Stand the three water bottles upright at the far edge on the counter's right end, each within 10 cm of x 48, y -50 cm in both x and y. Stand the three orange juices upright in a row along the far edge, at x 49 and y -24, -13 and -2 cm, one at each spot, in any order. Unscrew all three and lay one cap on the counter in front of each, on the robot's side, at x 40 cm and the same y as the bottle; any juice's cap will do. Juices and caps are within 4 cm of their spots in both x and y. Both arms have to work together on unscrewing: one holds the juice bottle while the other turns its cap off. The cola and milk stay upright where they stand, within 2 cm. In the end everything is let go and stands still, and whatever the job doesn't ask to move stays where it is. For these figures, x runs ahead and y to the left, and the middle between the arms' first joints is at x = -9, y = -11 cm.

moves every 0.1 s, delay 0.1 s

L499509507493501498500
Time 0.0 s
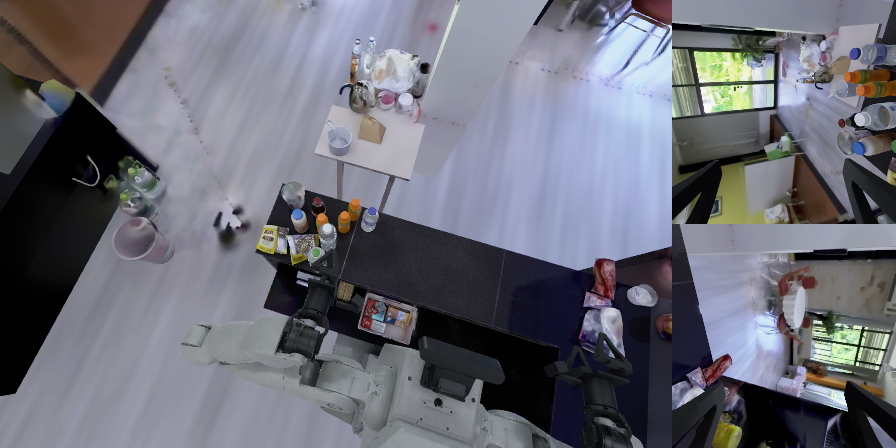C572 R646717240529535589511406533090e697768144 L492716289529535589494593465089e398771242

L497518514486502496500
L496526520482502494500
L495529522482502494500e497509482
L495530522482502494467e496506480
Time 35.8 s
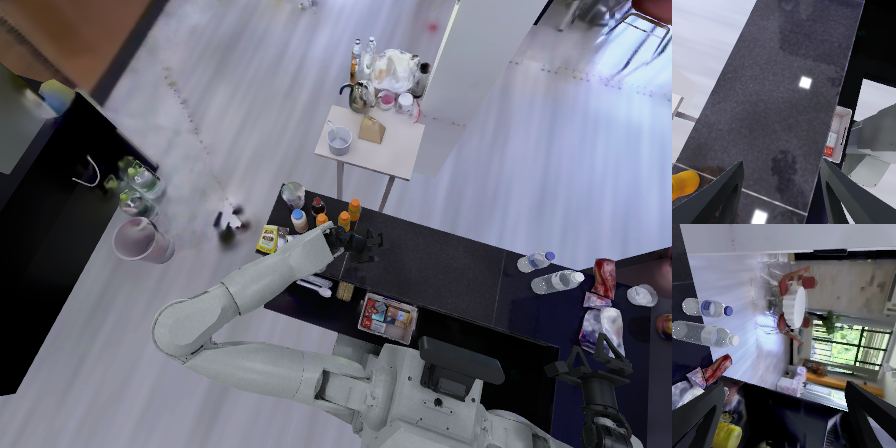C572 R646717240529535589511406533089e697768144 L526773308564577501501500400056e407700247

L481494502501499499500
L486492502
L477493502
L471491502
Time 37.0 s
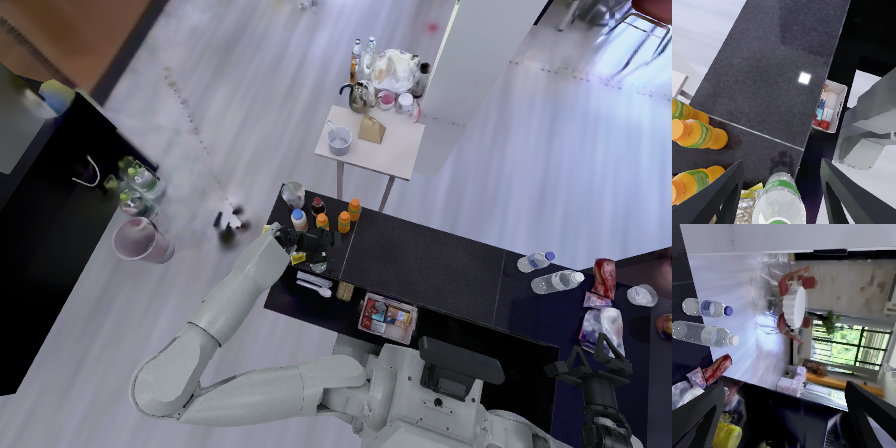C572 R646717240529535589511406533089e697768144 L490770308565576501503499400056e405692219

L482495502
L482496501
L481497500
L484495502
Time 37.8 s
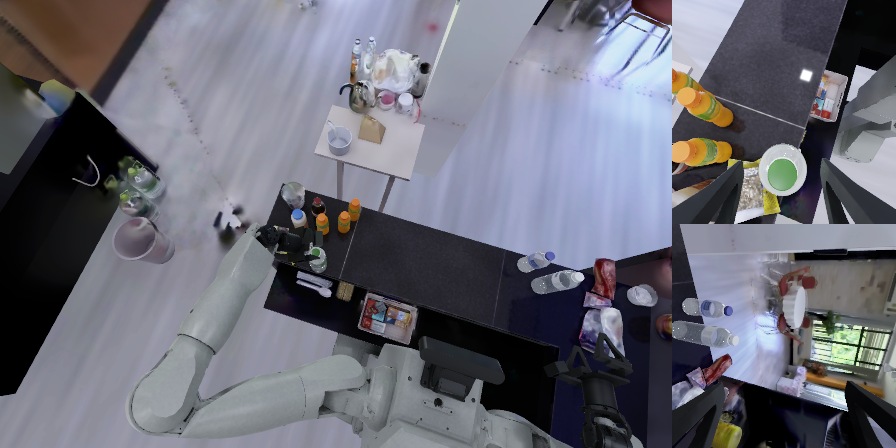C572 R646717240529535589511406533089e697768144 L479769309564576502504500400056e406690213

L492498501
L492497500
L492497501
L495498501
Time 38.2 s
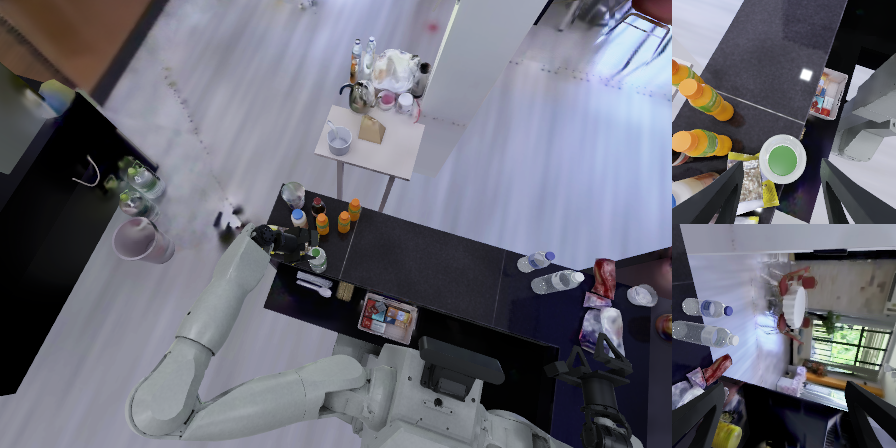C572 R646717240529535589511406533089e697768144 L476769309564577502505499400056e406690211

L498498501
hold
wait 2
L506508500
L511518499
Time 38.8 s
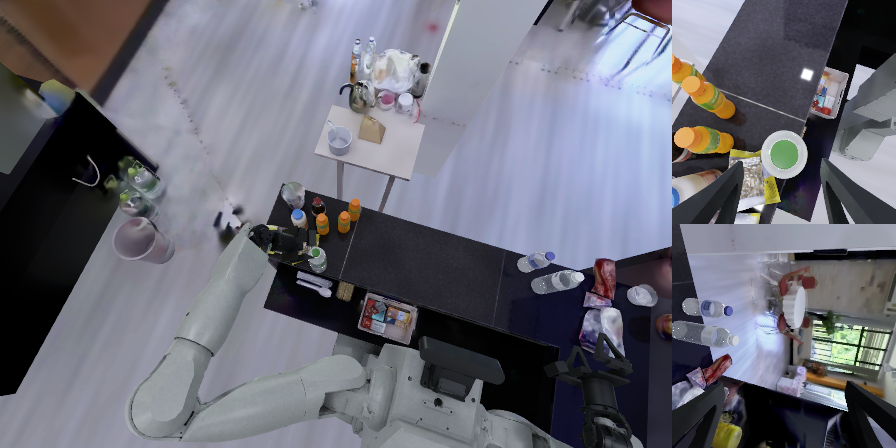C572 R646717240529535589511406533089e697768144 L475768309564577503505500400056e406690212

L513526498
L512529497
L508520498
L505515499
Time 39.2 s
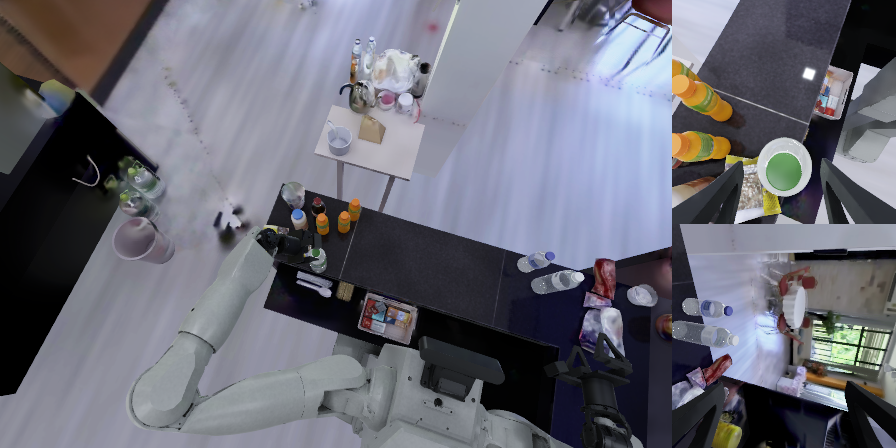C572 R646717240529535589511406533089e697768144 L479777309564576503504500400056e404693215

L502515500
L501511500500500500460
L502506499500500499460
L502502500500500499460
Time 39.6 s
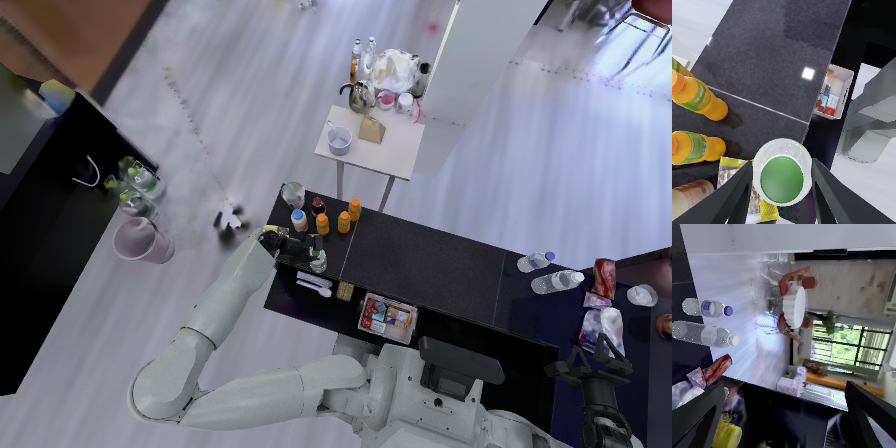C572 R646717240529535589511406533089e697768144 L479781309564577503505500400028e404694216

L502501501500500500472
L502500500500500500472
L501500500500500500472
L501486500
L501472500
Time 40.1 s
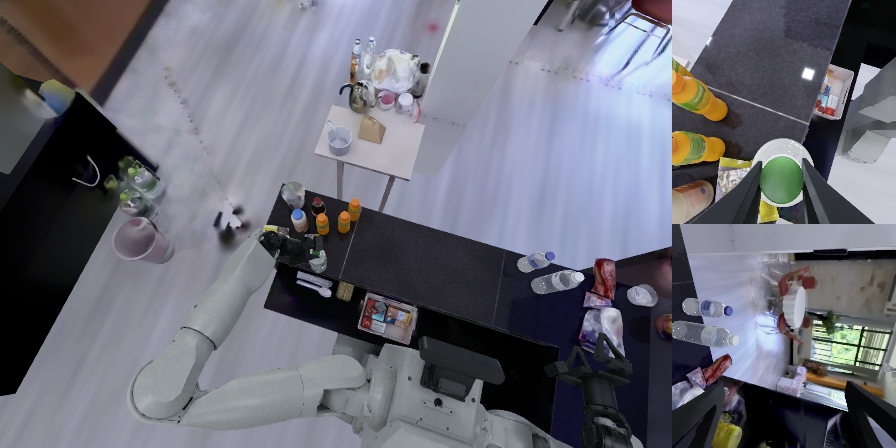C572 R646717240529535589511406533089e697768144 L479781309564577503505500400028e404693216

L501475501
L500483504
L499493505
L500496502
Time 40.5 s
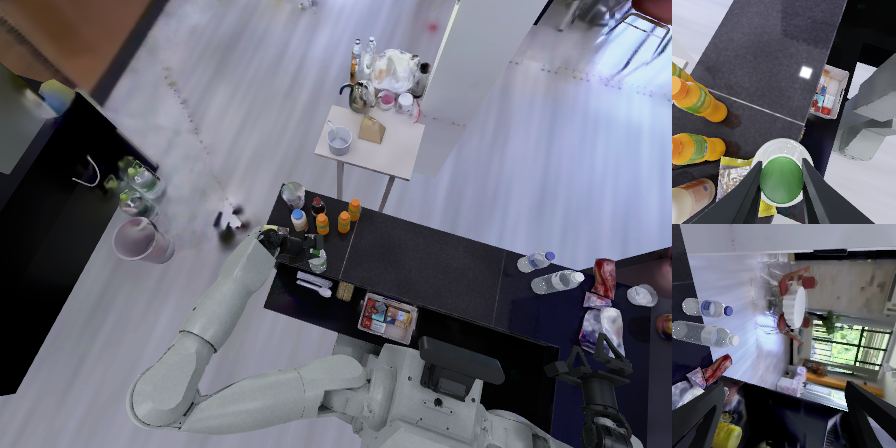C572 R646717240529535589511406533089e697768144 L479776308563577502504500400028e405692215

L501496501
L501495501
L501496501
L501497501
L500498501
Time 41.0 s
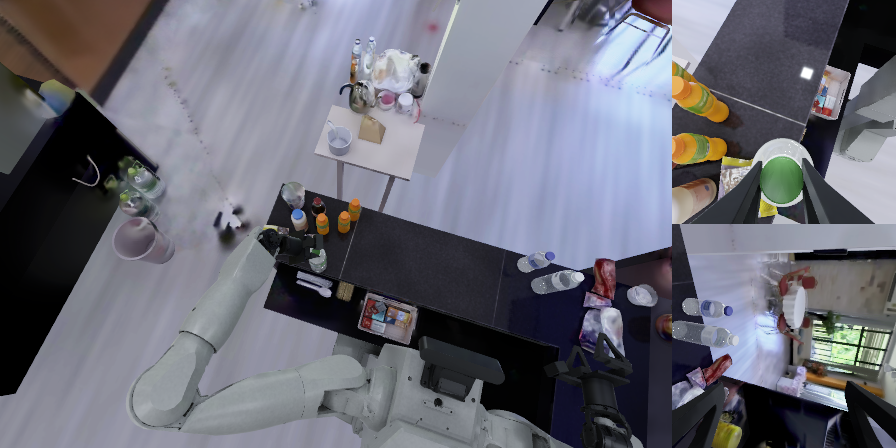C572 R646717240529535589511406533089e697768144 L480775308564577503505500400028e405692214

L500498501
hold
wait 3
L512500499
L524500499
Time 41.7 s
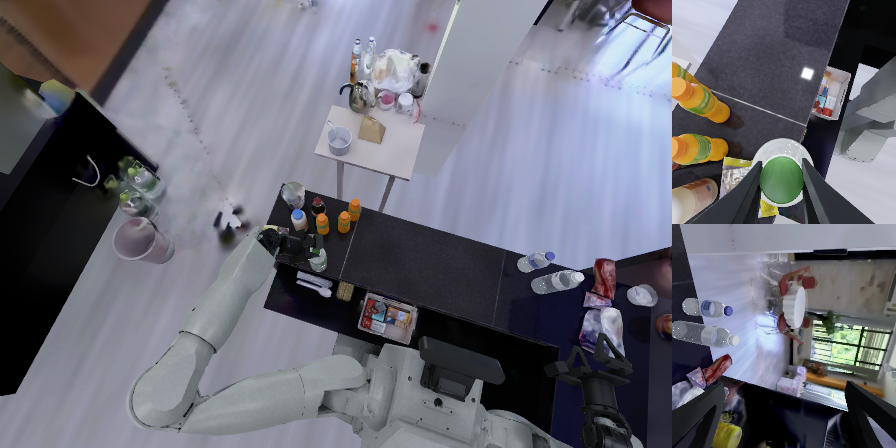C572 R646717240529535589511406533089e697768144 L480775309563577503505500400028e405692215

L535501498
L539504495499501498490
L538506494
L538506494
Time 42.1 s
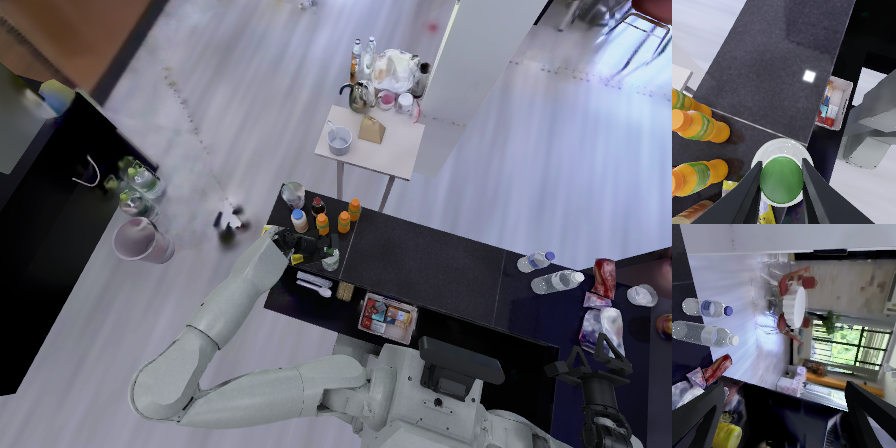C572 R646717240529535589511406533089e697768144 L494774308565576503504501400028e404694220

L538505496
L538505496
L538505495499502500490
L538506495
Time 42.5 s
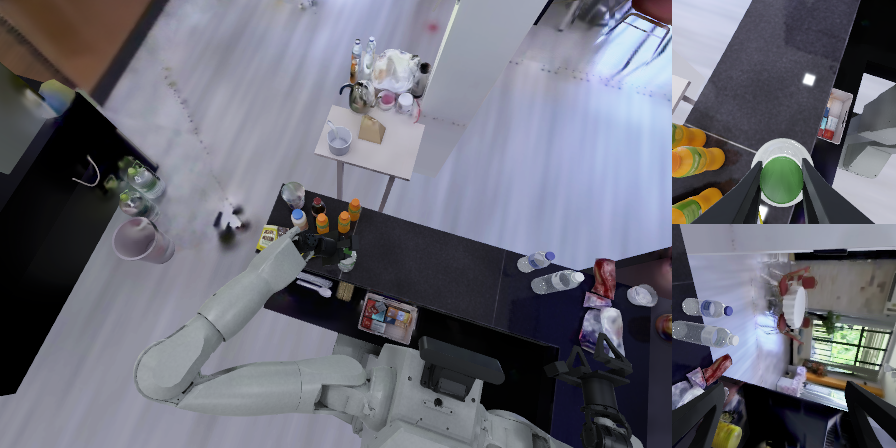C572 R646717240529535589511406533089e697768144 L509773307564577504504502400028e403699230

L538506495
L537507495498501499490
L536507494e496536537
L522508495e497528525
